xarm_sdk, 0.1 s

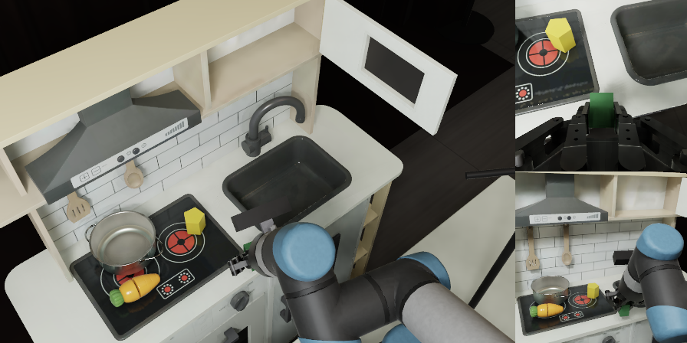R 317 60 54, 52 -12 -84, -22 -97 0, 24. Camera -91 380 914, 50 -40 -77, -62 -78 0
arm.set_servo_cartesian([317.1, 59.6, 53.7, -180.0, -32.4, -12.9])
arm.set_gripper_position(243)

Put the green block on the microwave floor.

arm.set_servo_cartesian([338.5, 41.5, 89.9, -181.0, -35.5, -15.3])
arm.set_gripper_position(2)
